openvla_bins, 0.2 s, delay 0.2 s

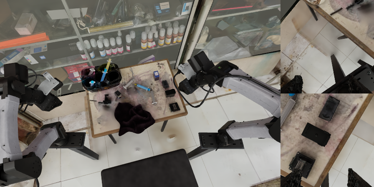R 218 -37 807, -28 17 95, 76 -57 32, 52. L -375 31 715, 23 17 96, 81 52 -28, 52. Camera 837, -1 -48 -88

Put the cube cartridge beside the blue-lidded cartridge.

85 137 128 131 121 123 140 128 128 128 128 128 128 141
